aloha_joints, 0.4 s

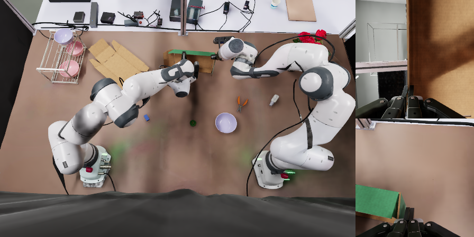R joints -14 37 42 -108 -66 150 65, 654 -225 138, 45 7 -89, 13 -99 -2, 1. L joints -63 51 19 -84 104 139 -51, 671 -1 156, 97 -2 -24, -24 2 -97, 4. Camera -147 4 1219, 32 2 -95, 3 -100 -1
[-1.098, 0.896, 0.335, -1.461, 1.815, 2.422, -0.886, 0.04, -0.251, 0.638, 0.735, -1.888, -1.154, 2.626, 1.129, 0.01]

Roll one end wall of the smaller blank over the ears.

[-1.092, 0.873, 0.327, -1.489, 1.808, 2.454, -0.877, 0.00, -0.232, 0.541, 0.688, -1.996, -1.317, 2.712, 1.318, 0.02]
